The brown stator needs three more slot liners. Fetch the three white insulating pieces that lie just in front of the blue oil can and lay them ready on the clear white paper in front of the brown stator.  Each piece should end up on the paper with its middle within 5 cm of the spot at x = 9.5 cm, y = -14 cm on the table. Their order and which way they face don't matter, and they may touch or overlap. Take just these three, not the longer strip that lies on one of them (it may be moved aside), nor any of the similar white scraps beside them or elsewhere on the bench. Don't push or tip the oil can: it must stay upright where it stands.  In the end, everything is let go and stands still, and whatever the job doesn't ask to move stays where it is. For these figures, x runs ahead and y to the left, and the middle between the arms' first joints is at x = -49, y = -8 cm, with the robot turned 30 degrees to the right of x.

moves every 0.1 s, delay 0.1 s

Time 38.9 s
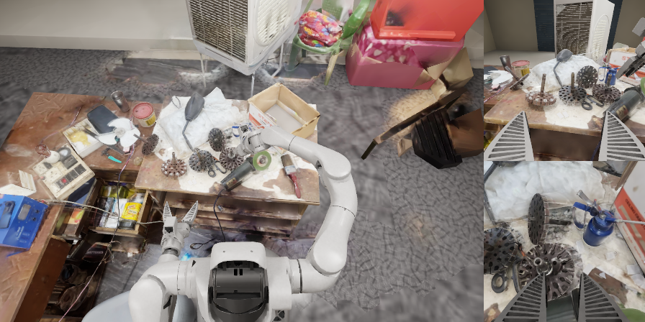C561 R498797437479588542592504538052e575710351 L432780361498537593600499503118e432725198

R513509520498516504500e491515500
R509511519498517504500e488517500
R506517514497518504500
R503517514498518505510
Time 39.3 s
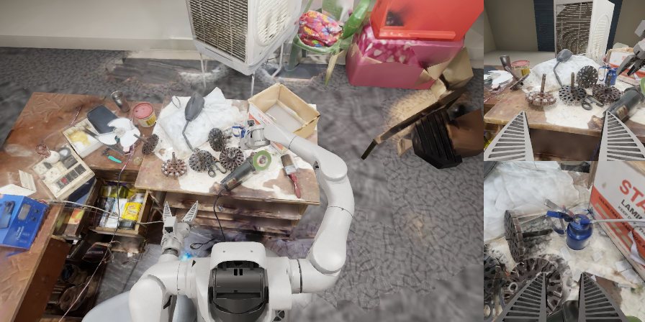C561 R502799446484588544598510516052e572714351 L432780361498537593600499503118e432725198

R500516513498517505510
R500518511498517504512
R498519510498517504509
R496522509498517505511
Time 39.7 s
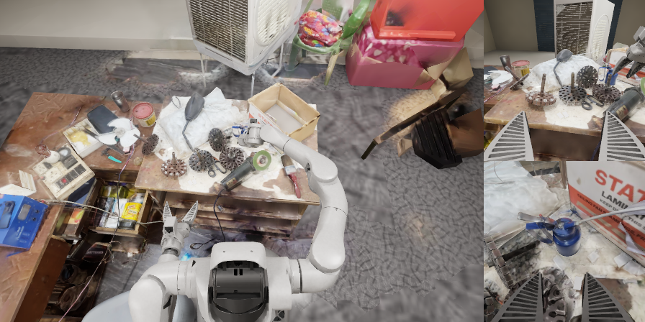C561 R503804453489588546598517490066e566719351 L432780361498537593600499503118e432725198

R496522508498516505508
R497517503499510503500e486503500
R498515501499507501508e491500500
R500509506500506501507
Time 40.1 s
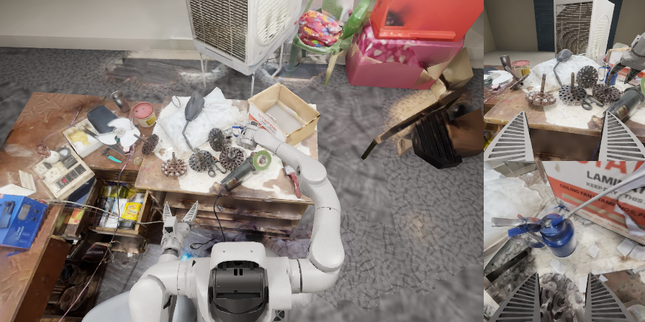C561 R502811455493589546593522471076e559723351 L432780361498537593600499503118e432725198

R499509505500505501500
R499512501500504501500
R498512499500503501500
R500510499499503501500
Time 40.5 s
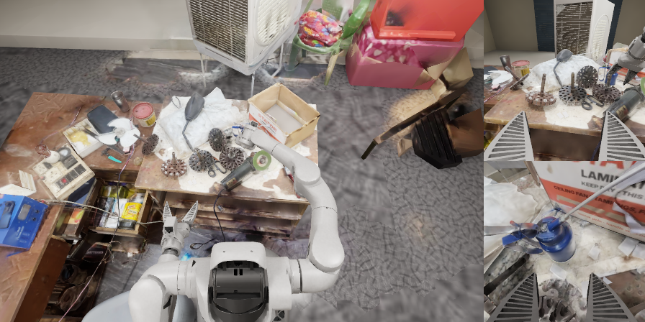C561 R501813458495588547591524465081e555724350 L432780361498537593600499503118e432725198

R500509499499503500500
R499509499500503501500e495499500
R498510499e496498501
R500503502500501500500
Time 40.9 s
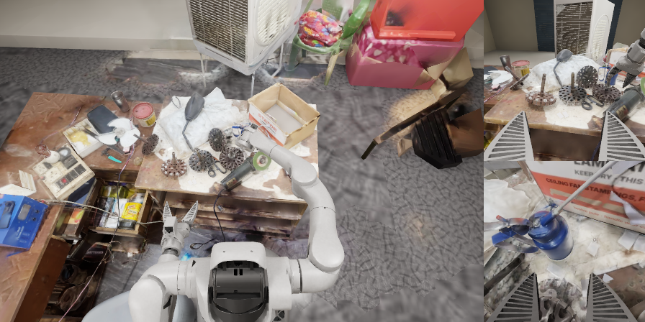C561 R501817457496589546589525461081e553725350 L432780361498537593600499503118e432725198

hold
hold
hold
hold
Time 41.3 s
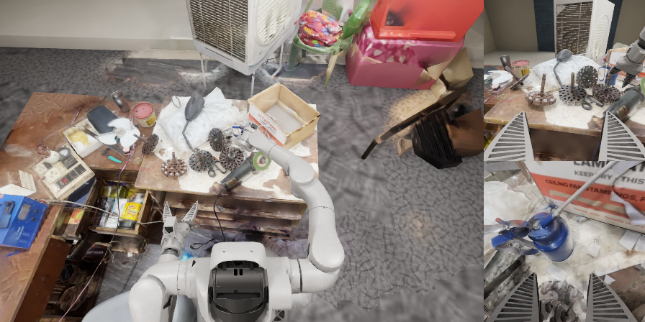C561 R501817458496588547588525460081e552725350 L432780361498537593600499503118e432725198

R501503499
R502505500
R501505500
R501507498
R502509497
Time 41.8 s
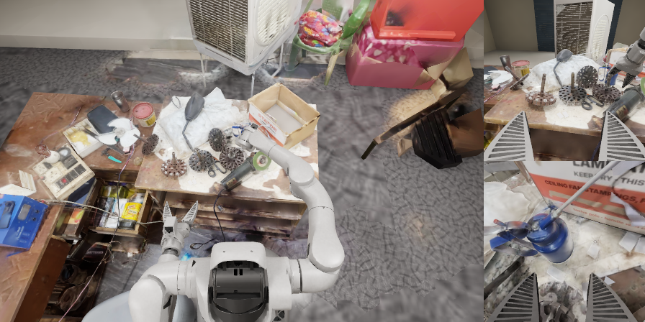C561 R501818458496588547588525460081e552725350 L432780361498537593600499503118e432725198

R503509497
R503507498
R503507499
R502508500
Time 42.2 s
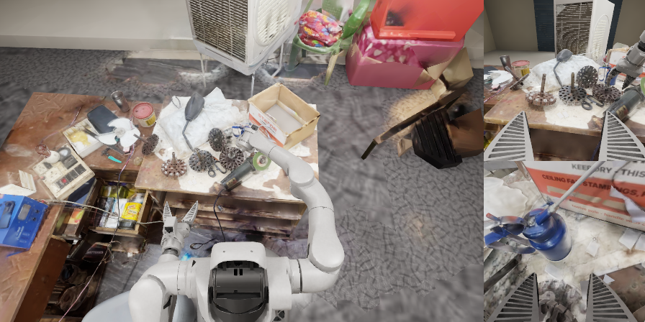C561 R502819458496589546588525460081e552726350 L432780361498537593600499503118e432725198

R502509499e497499500
R500508498e498498501
R500500500
R500500500500500500500
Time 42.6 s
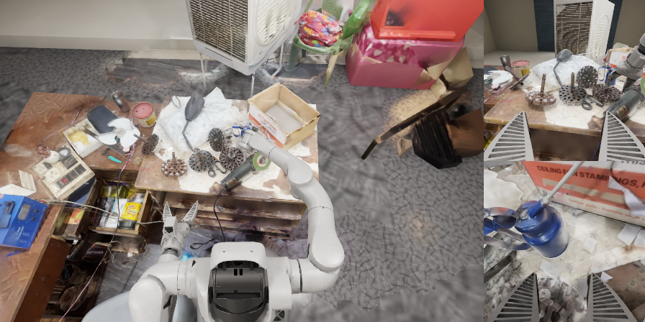C561 R502822456496589545589524460081e552726350 L432780361498537593600499503118e432725198

hold
hold
R496501501
R494501503502500500500
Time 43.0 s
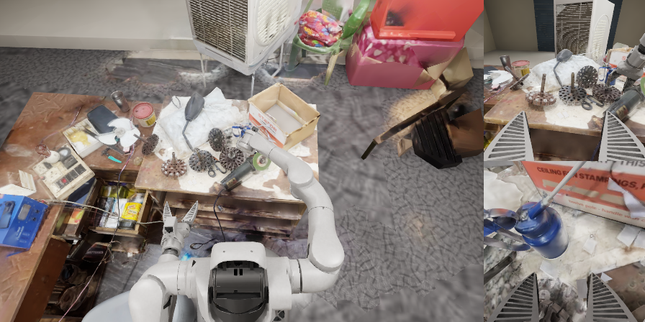C561 R502822457496589546589524460081e552726350 L432780361498537593600499503118e432725198

R491501503e499501499
R493502503502500500500
R493498505503500501500
R492499504503500501500
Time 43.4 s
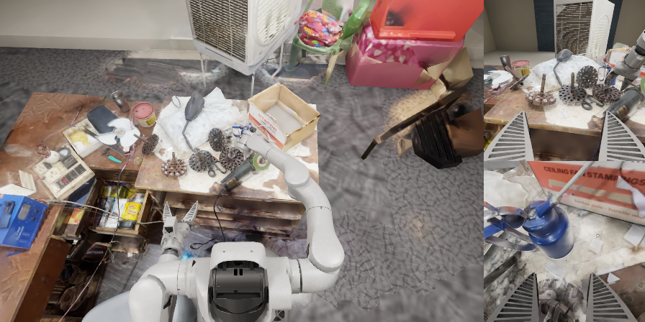C561 R499822458496588548589525461081e550726349 L432780361498537593600499503118e432725198

R497496503
R500492501
R503487500500494497460
R505484500500488495460
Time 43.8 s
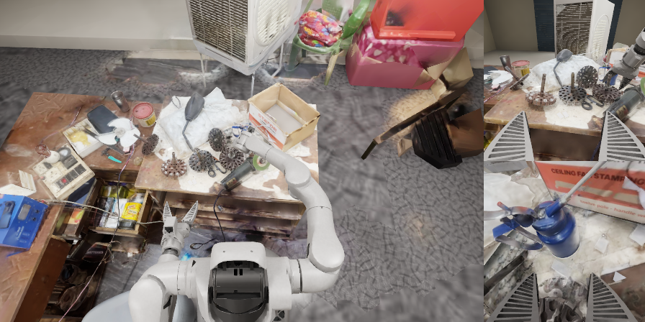C561 R497820458495587549589526463071e551725350 L432780361498537593600499503118e432725198

R506490499500484494480
R505496499501484494500
R506498499500485494500
R505498498500484494500
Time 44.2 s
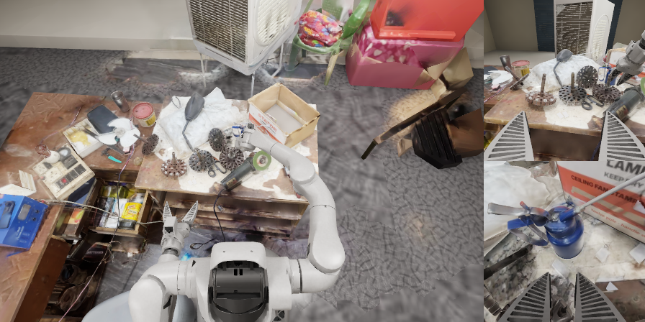C561 R499817457491588547597519483039e554721352 L432780361498537593600499503118e432725198

R506498498501484494500
R505499497500485495500
R504499499500491497500
R503498501
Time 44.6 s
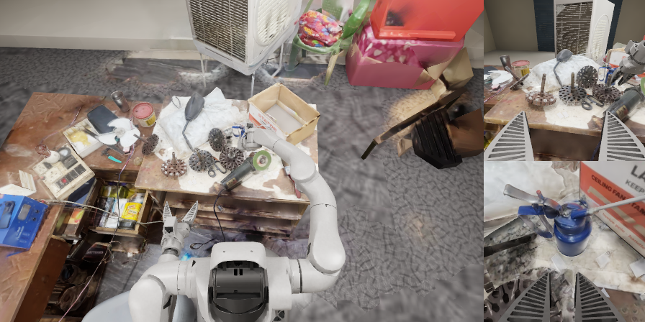C561 R501817456488589545599512503039e555718352 L432780361498537593600499503118e432725198

hold
hold
R502500502
R502500501
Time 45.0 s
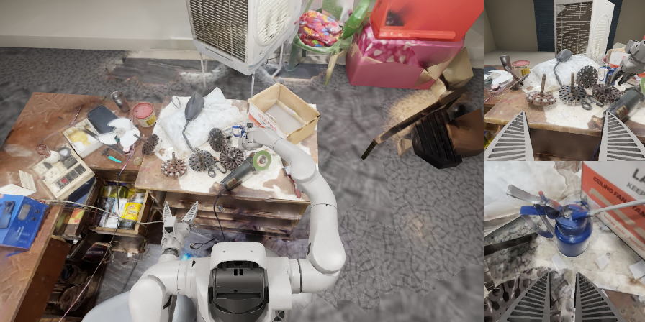C561 R501817456488589545599512505039e556717353 L432780361498537593600499503118e432725198

R501500501
hold
R502502500500496498500
R502504499500491497500
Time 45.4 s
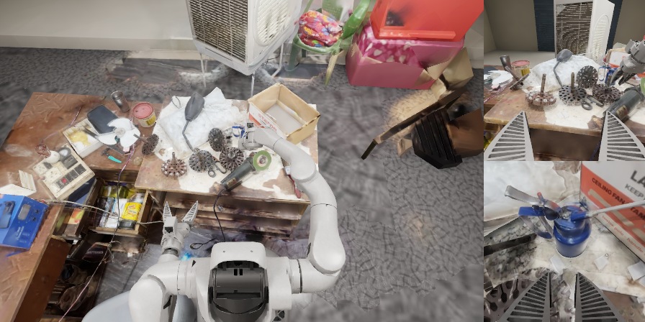C561 R502817456488588545599511506039e556717353 L432780361498537593600499503118e432725198

R503504499501488496500
R504503499501488496500
R503503498500490497500
R502501499500494498500
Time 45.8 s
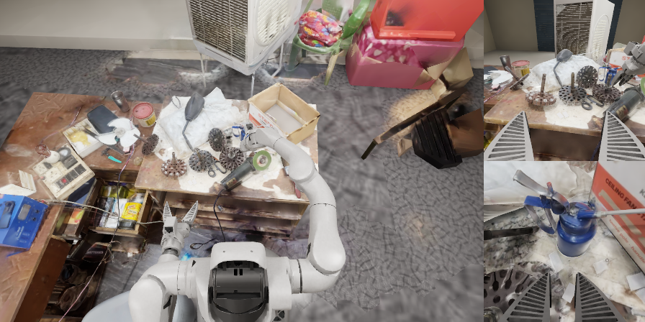C561 R503819456485589544597505522039e555716353 L432780361498537593600499503118e432725198

R502501500500493498500
R503503499501490497500
R503503499501489496500
R501502499500493498500
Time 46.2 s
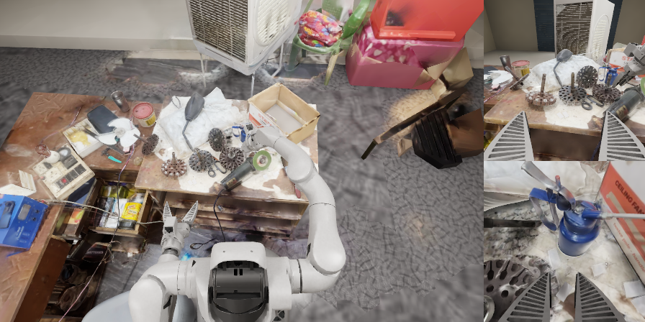C561 R505820456484589543594501534039e555716353 L432780361498537593600499503118e432725198

hold
hold
hold
hold
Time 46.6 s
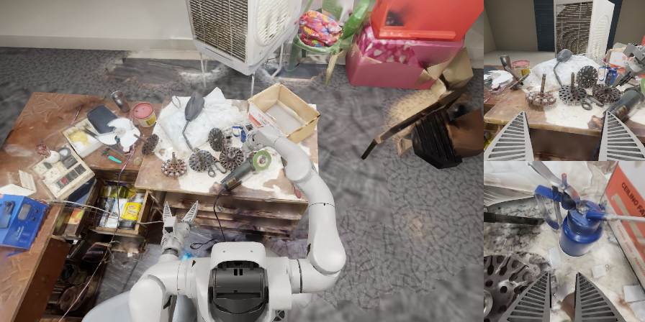C561 R505820456483589542593500538039e555715353 L432780361498537593600499503118e432725198

R501498501501504500500
R501497502501509500500
R498494502502514501500
R499495502502517501500
R499498499501517502500
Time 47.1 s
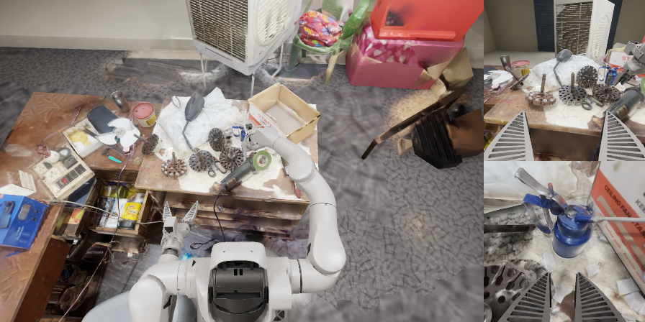C561 R506818457491588546597498523039e555715353 L432780361498537593600499503118e432725198

R500500499502517502500
R500502497502518501500
R500504496502518501500
R498506495502518501500
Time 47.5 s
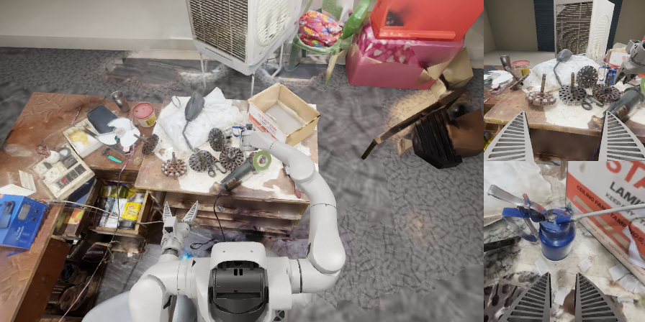C561 R508816457503586550600498498039e554718352 L432780361498537593600499503118e432725198

R497508494501518501500e481517494
R497509494501516501500
R498511493501514501500
R498509493500512501500
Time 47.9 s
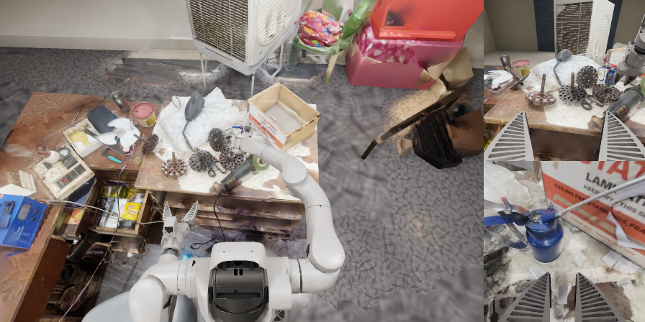C561 R508818456515585551597499474039e548723351 L432780361498537593600499503118e432725198

R497506495500507501500
R497504496
R498503497
R499503498
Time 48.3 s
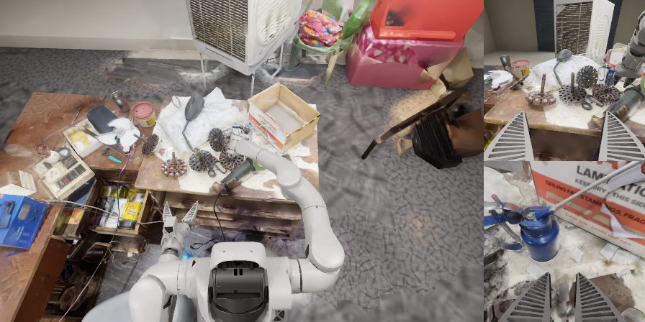C561 R507819455518584550594499467039e544725349 L432780361498537593600499503118e432725198

R500502498
R499502497
R499502498
hold
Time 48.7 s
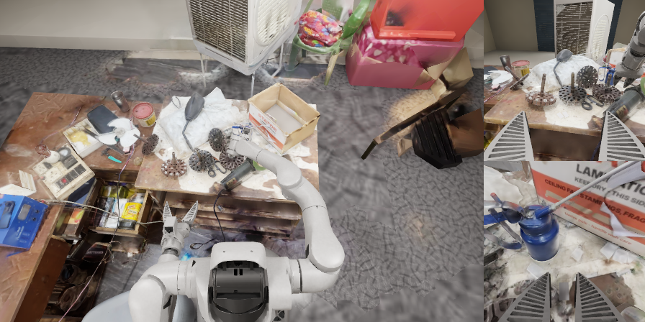C561 R507820455518585550594499467039e544725349 L432780361498537593600499503118e432725198

hold
hold
hold
R500502500500500500482
R500504499500500500482
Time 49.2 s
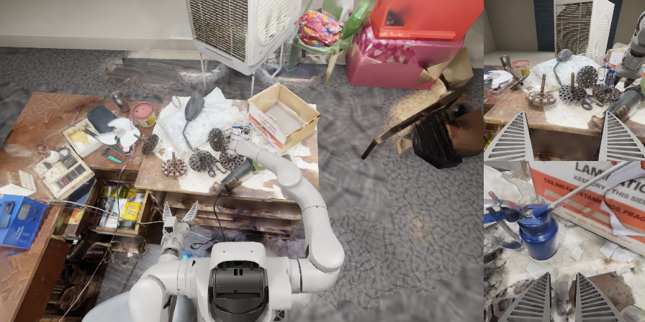C561 R508820455518585550594500466033e544725349 L432780361498537593600499503118e432725198

R500506499500499500493
R500506500
R502506501
R503506501
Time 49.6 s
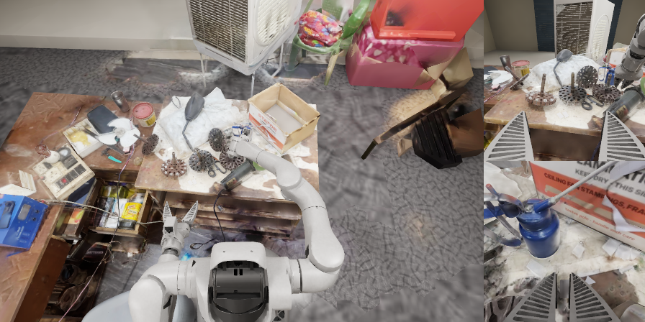C561 R507822454517585550594501466019e544726349 L432780361498537593600499503118e432725198

R502505500e495497500
R501503500e496495501
R499496504
R500497504
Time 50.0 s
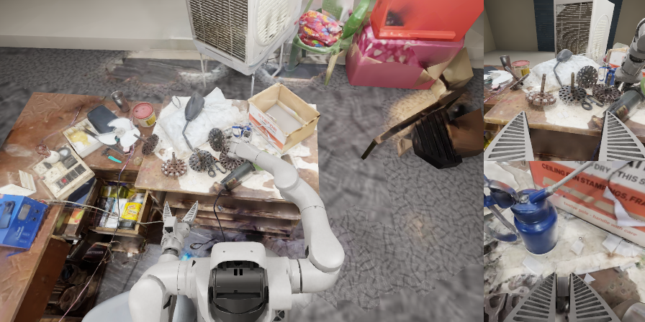C561 R507825454518585549594500467019e543726349 L432780361498537593600499503118e432725198

R501498503
R502499502
R502500502
R501500502e496495501
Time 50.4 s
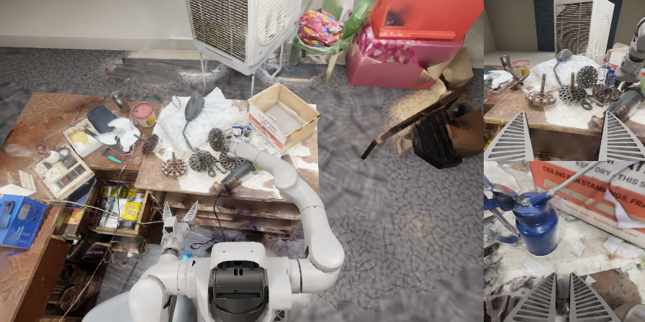C561 R507824454518585550594500467019e543726349 L432780361498537593600499503118e432725198

Re497495501
R500500500500500500500
R500500500
hold
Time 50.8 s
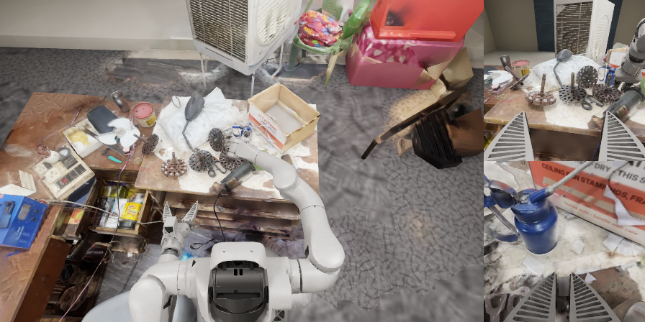C561 R507825453517585549594500466019e543726349 L432780361498537593600499503118e432725198

hold
R502500500499500500488
R502500500499500500488
hold
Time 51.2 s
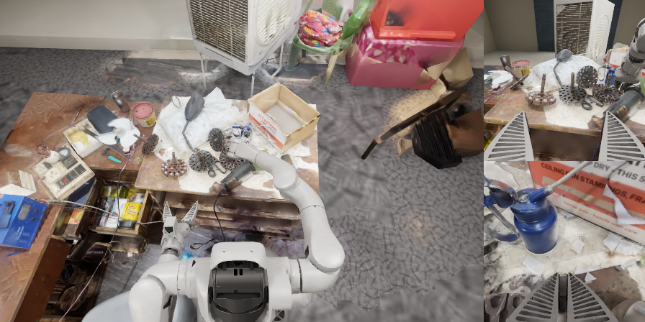C561 R507825453518585549594500466010e543726349 L432780361498537593600499503118e432725198

hold
R500498500
R500496500
R500488500
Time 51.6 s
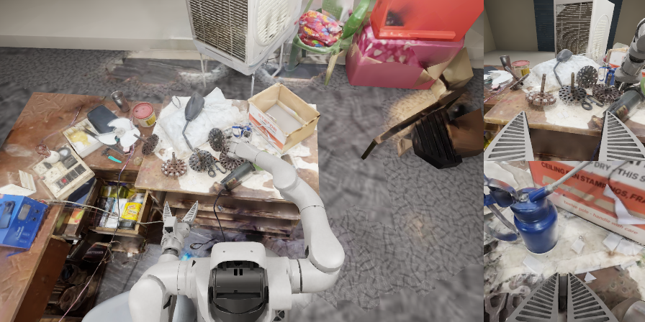C561 R507825453517586549594500466010e543725349 L432780361498537593600499503118e432725198

R501481502
R501484504
R502492504e504491504
R501496502e502493502
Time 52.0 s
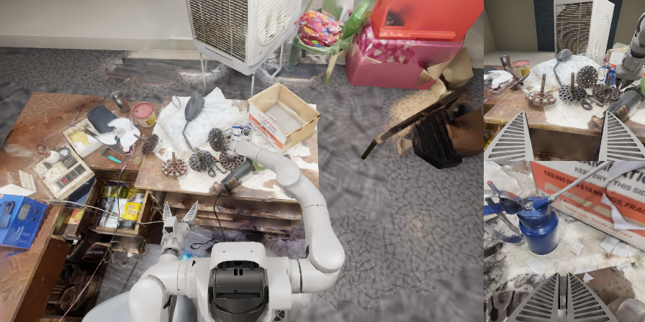C561 R507821452517586548594500466010e545722350 L432780361498537593600499503118e432725198

R499494504
R499496503
R500497503
R501498502
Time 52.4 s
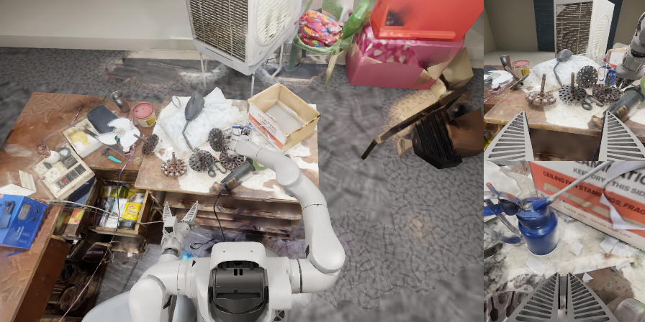C561 R507821453517586548594500466010e546721351 L432780361498537593600499503118e432725198

hold
hold
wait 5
R499490499500495500500
R498480498500491500500
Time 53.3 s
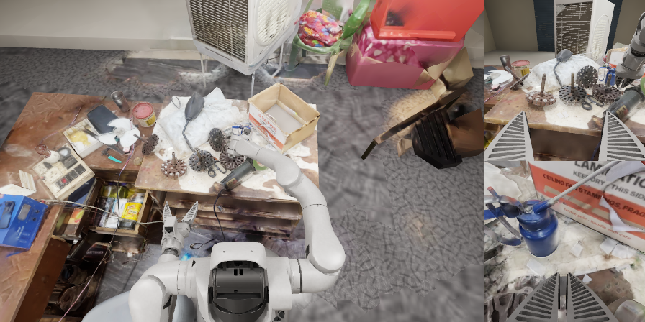C561 R507820453516586549595500467010e547719351 L432780361498537593600499503118e432725198

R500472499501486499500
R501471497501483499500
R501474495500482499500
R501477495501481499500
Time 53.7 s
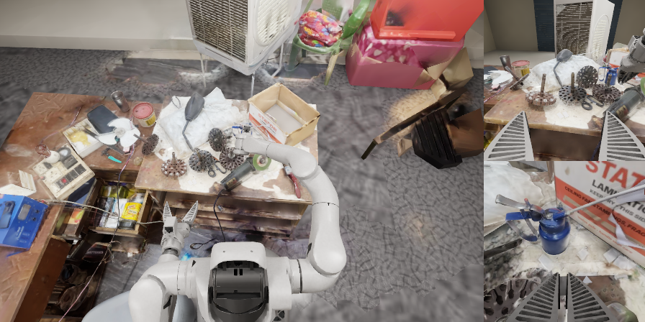C561 R505810451506586551599500487010e559709354 L432780361498537593600499503118e432725198

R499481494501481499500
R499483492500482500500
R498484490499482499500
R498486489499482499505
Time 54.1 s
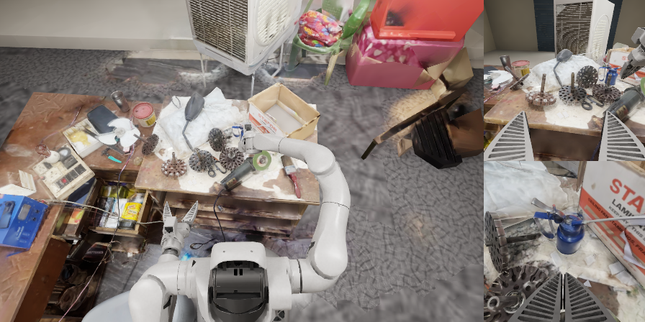C561 R504803448492585552599500515003e570700354 L432780361498537593600499503118e432725198

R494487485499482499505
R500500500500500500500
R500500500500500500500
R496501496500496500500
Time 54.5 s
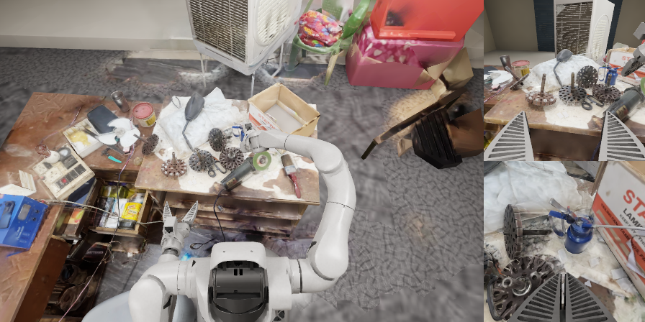C561 R502800446485585550596500528004e574696353 L432780361498537593600499503118e432725198

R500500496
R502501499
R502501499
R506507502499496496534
